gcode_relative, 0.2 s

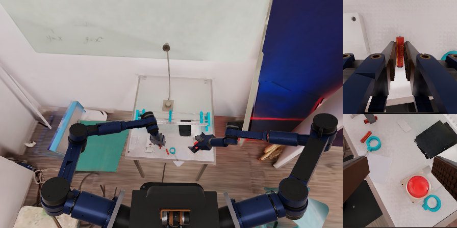R 402 -120 123, 31 48 -82, 84 -54 0, 75. L 425 82 18, 12 -9 -99, -16 -99 7, 10. Camera -89 18 1334, 50 0 -87, 1 -100 1

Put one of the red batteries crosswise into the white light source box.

T1 G91 G1 X0.0 Y0.0 Z0.0 A0.0 B0.0 C0.0 S75.2
T2 G91 G1 X-1.3 Y0.9 Z19.4 A0.1 B0.2 C0.0 S4.3
